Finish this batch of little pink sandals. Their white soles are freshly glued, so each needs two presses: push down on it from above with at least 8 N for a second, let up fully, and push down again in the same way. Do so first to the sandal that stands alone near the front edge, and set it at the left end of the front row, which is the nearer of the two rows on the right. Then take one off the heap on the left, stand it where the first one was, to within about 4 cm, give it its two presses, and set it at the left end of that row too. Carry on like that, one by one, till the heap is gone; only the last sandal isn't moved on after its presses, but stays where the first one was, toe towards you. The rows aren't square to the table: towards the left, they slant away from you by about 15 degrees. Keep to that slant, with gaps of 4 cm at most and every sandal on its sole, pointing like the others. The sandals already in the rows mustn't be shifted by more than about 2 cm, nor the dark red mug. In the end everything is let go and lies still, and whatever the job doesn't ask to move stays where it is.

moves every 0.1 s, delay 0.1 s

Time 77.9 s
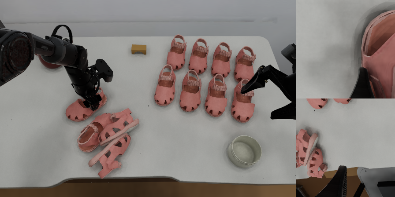C559 R569620317454588510577545455096 L452667349497600500554502416059

L501500502501500500460
L501500502501500500460
L501500502501499500460
L501491502
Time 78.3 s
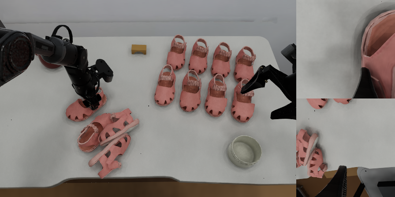C559 R569620317454588510577545455096 L452667349497600500554502416056

L500483502
L500464502
L500448501
L499447498
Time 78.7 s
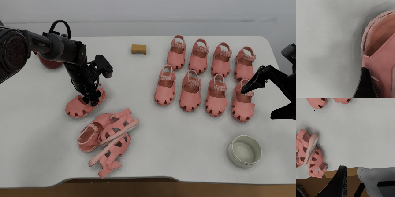C559 R569620317454588510577545455096 L452661351497600502555503417056

L499453495
L499471495
L499484496
L499492497
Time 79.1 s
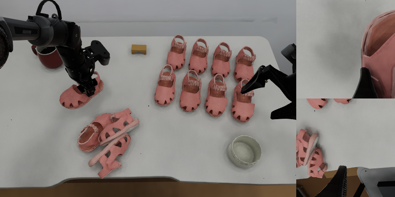C559 R569620317454588510577545455096 L452648351497600502555503417056

L499495497
L500495498
L500495499
L500497499
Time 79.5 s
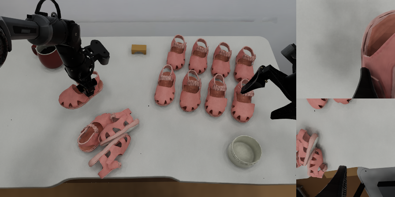C559 R569620317454588510577545455096 L452647351497600501555503417056

L500498500
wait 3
L504498498500499499490
L508496496500498499490
L518493491500495500490
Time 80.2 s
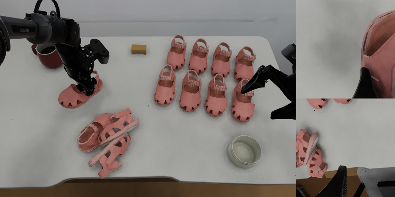C559 R569620317454588510577545455096 L452646351497600501556503417056

L528492486499493500490
L535493481498492500490
L536495478497491500490
L536497477497490500490
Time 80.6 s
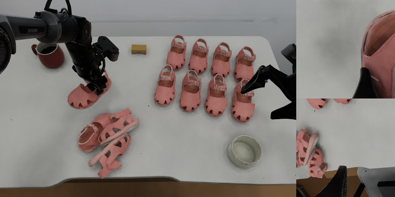C559 R569620317454588510577545455096 L461643348497600502562503422056

L536498477497489500490
L536500478498489500490
L537501479498489500490
L537501480498489499490
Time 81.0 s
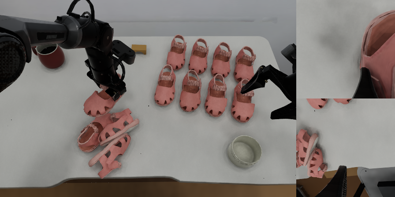C559 R569620317454588510577545455096 L473642342497600500571502430056

L538502481498489499490
L538505481498489499490
L538509480498489500490
L538512479497489500490
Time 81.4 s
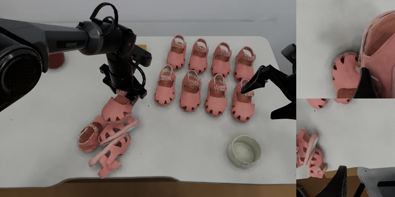C559 R569620317454588510577545455096 L485641337498600500579502438056

L538513479497489500490
L537514479497489500490
L537515479497489500490
L536517479497489500490
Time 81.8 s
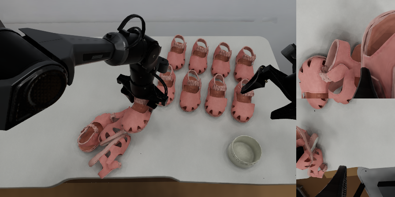C559 R569620317454588510577545455096 L498644332498600498585501448056

L536518479498489500490
L535519479498489500490
L535519479498490499490
L534521480497490500490
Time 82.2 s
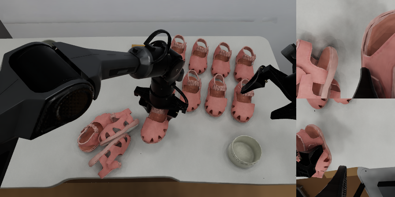C559 R569620317454588510577545455096 L510648326498600497591500458056

L534522480497490500490
L532524481497490500490
L529525481497491500490
L520519486498494500490
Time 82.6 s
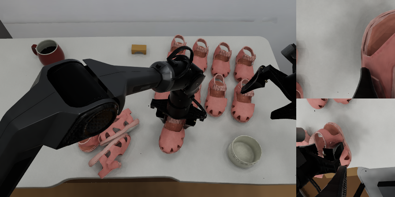C559 R569620317454588510577545455096 L521654321499600496595499468056

L513520489498495500490
L509521491498497500490
L508522492499497500490
L507518493
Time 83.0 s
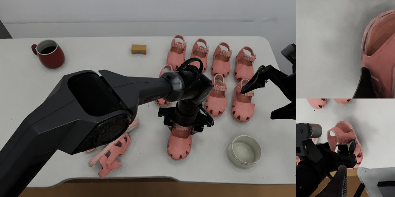C559 R569620317454588510577545455096 L525659319499600495596499473056

L506516495
L505515497
L504515499
L504515499
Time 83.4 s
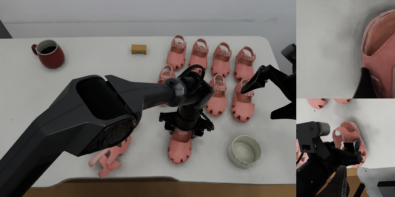C559 R569620317454588510577545455096 L525663317498600494597500475056

L504514499
L504512499
L503512498
L503509498
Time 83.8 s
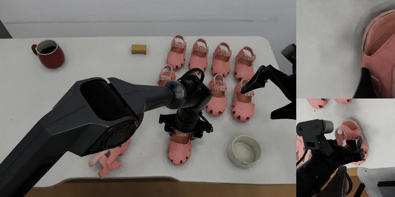C559 R569620317454588510577545455096 L525666317498600494597500475056

L503508498
L503506498500500500524
L503506498499500500524
L502506498499500500519
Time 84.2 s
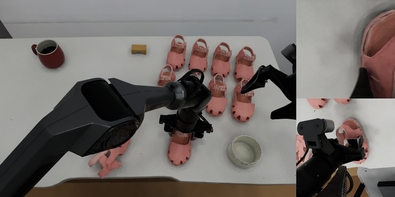C559 R569620317454588510577545455096 L526666318499600495597500475068

L501506497
L499506496
L500504497
L500502498
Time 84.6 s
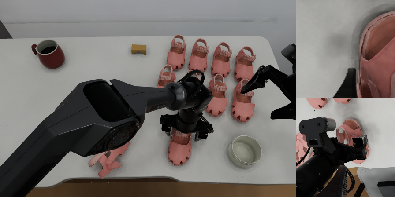C559 R569620317454588510577545455096 L526668318499600494597500475079

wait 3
L500494500
L499487500
L499471500
L498456500
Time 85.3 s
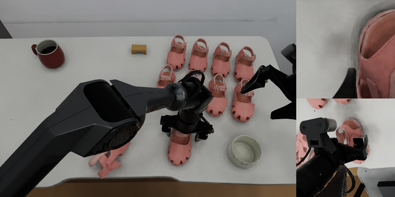C559 R569620317454588510577545455096 L526667317499600494597499475079

L496453494501501499489
L495457488502501499489
L492473479503501500464
L492487476503501501469
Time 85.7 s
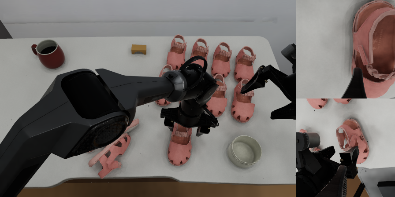C559 R569620317454588510577545455096 L526653315500600495597498474062

L494495483503501500484
L495501489503500500478
L496503493503500500479
L497504494502500500490
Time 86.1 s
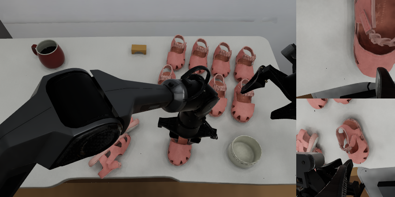C559 R569620317454588510577545455096 L524652308498600496596500473023

L497504495
L498502496502501500500
L499500498
L499500499
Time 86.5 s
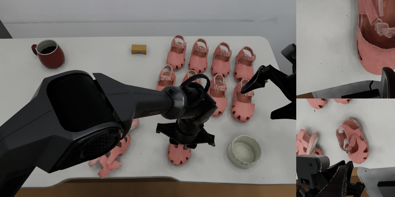C559 R569620317454588510577545455096 L522654305497600496596501473018

L499502499
L498503498502500500500
L499501499
hold
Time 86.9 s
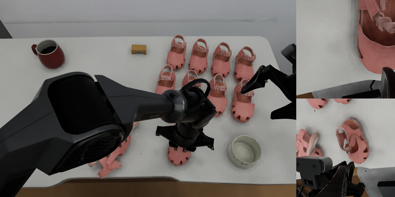C559 R569620317454588510577545455096 L522656304497600497596502472018

L499499502
L499499503
L499499502
L500498502
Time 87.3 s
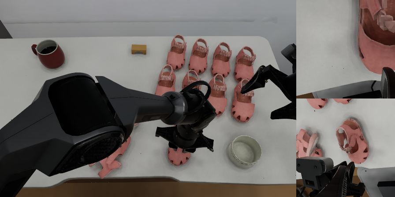C559 R569620317454588510577545455096 L522656304497600497596502472018

L500498501
hold
hold
hold
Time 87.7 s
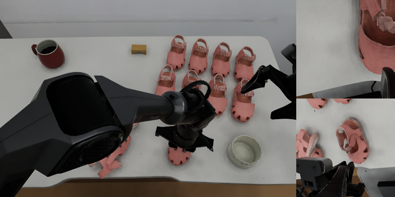C559 R569620317454588510577545455096 L522656304497600498596502472018

hold
L501510503
L502520506
L501528506
L500531505
L501525504
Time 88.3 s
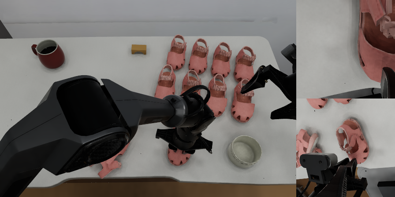C559 R569620317454588510577545455096 L522661304497600498596502472018

L502520504
L501521504
L500523503
L500524503
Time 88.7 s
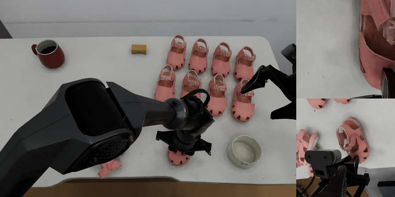C559 R569620317454588510577545455096 L522663304497600498596502472018

L500526503
L500529503
L500531503
L500532503
L500532503
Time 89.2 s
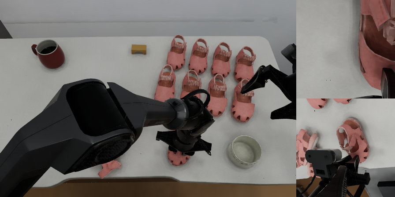C559 R569620317454588510577545455096 L522664304497600498596503473018

L500531503
L500531503
L500531503
L500531503
L500531503
L500531503
L500531503
L500531503
L500531503
L500531503
L500531503
L500531503
L500531503
L500517503
L500503503
L500492503
L500481503
L500484503
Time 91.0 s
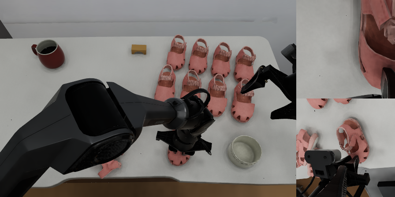C559 R569620317454588510577545455096 L522663304497600498596502473018

L499489503
L497507501
L495519500
L496525500
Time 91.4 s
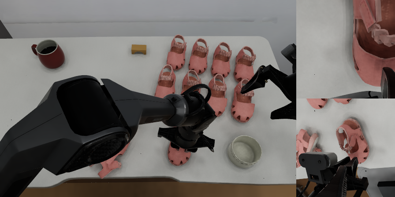C559 R569620317454588510577545455096 L524660305499600499596501473018

L496521500
L498519501
L498521501
L498523501
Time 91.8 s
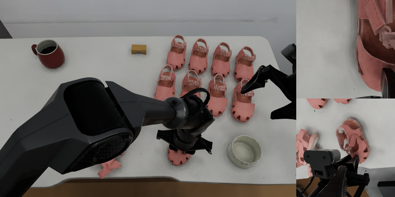C559 R569620317454588510577545455096 L523663305498600499596501472018

L498525500
L498527500
L498529500
L498531500
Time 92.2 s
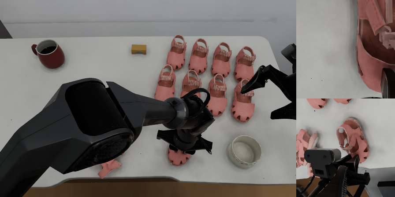C559 R569620317454588510577545455096 L523663305498600499596502472018

L498532500
L498531500
L498530501
L498530500
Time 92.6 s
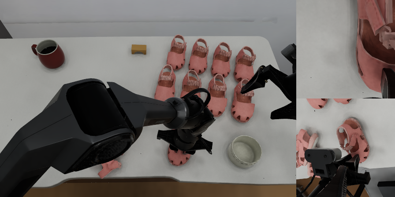C559 R569620317454588510577545455096 L523663305498600498596502473018

L498531500
L498530500
L498530500
L498531500
L498531500
L498530500
L498530500
L498530500
L498530500
L498531500
L498530500
L498508500
L498486500
L497483500499500500507
L497480500499500500507
L499478503502500499521
L498478505505499499518
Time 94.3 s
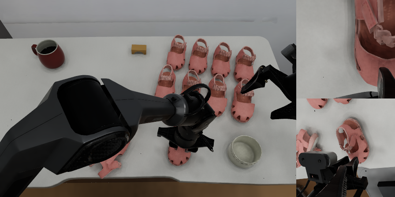C559 R569620317454588510577545455096 L524658305499600499596501472028

L499486510511499498522
L500494515517498497514
L504499517520499495520
L508500517522500493514
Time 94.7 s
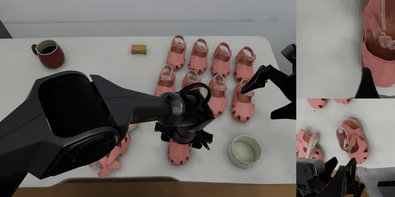C559 R569620317454588510577545455096 L522654309500599512596503474058

L509499518522500492520
L510499519522499492514
L510503518519500493515
L510509517516500494509
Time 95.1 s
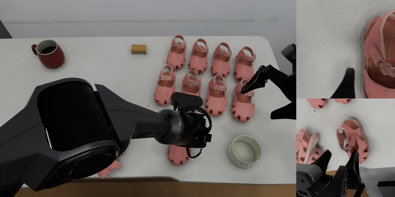C559 R569620317454588510577545455096 L523653316506593537597504475084

L508522514509500496500
L505532513504500498500
L505531511
L505525513
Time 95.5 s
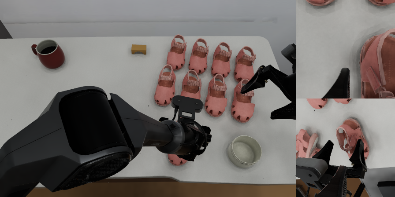C559 R569620317454588510577545455096 L526659321510588546596503474090

L505515511
L503510508
L503506504500499500460
L502504503500499500460
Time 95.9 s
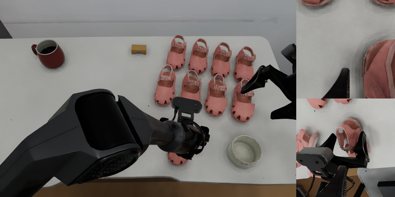C559 R569620317454588510577545455096 L526664323510588547596503474082

L502503502500499500460
L500503502500499500460
L500503502500499500460
L500503502500499500460
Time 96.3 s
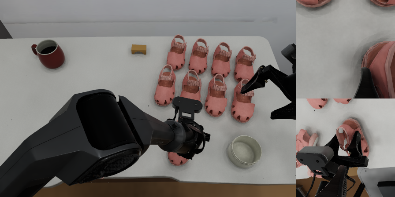C559 R569620317454588510577545455096 L527664323511588547596502474055

L500502502500499500460
L500498501
L499493500
L499481499
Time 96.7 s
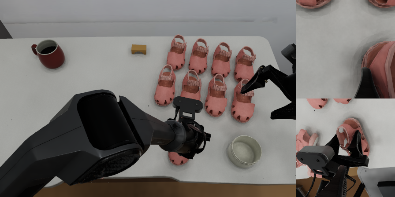C559 R569620317454588510577545455096 L527664324511588547596502474055

L499469499
L498466500
L496469501
L495481500
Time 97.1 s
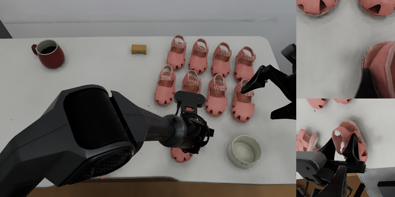C559 R569620317454588510577545455096 L528657324511588547597501475055

L495490499
L495495499
L495496499
L496496499
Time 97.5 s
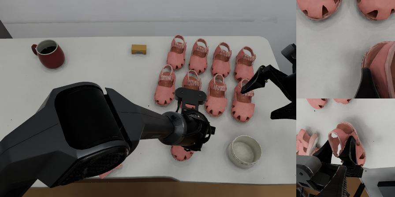C559 R569620317454588510577545455096 L528654324511588547597501475055

L496496499
L497496500
L499497500
hold
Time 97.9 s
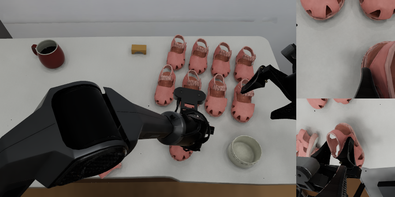C559 R569620317454588510577545455096 L527654324510588547597502475055

hold
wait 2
L496497501
L492495502
L483490506
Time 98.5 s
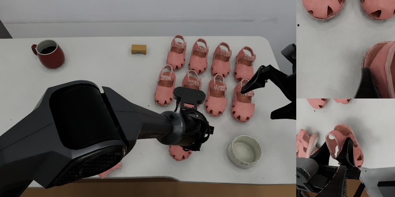C559 R569620317454588510577545455096 L526653324510588547597503475055

L476486511
L472485519
L472486523
L474488527500502498490
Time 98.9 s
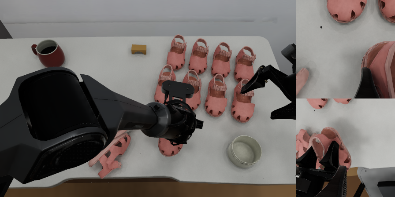C559 R569620317454588510577545455096 L517648327508588547597504476055

L476490529500503498490
L478494531500504498490
L480496533500503498490
L483499535500503498490
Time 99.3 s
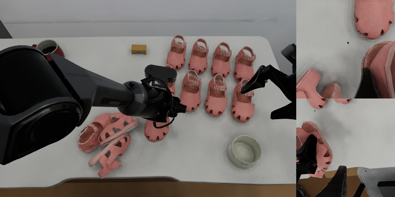C559 R569620317454588510577545455096 L507645337509588547597503476055

L485500536500503498490
L489502539500502497490
L492505540500502497490
L494509540500502497490
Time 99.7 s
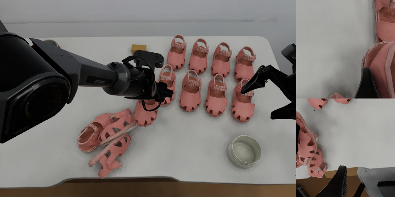C559 R569620317454588510577545455096 L500645348509588547597503474055

L495511540500502498490
L497512541500502498490
L499513542500502497490
L500514542500502497490
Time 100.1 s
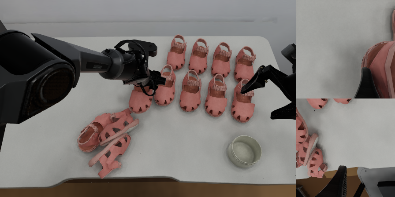C559 R569620317454588510577545455096 L497648361510588546596503473055

L500515542
L501516542
L501517538
L501513527
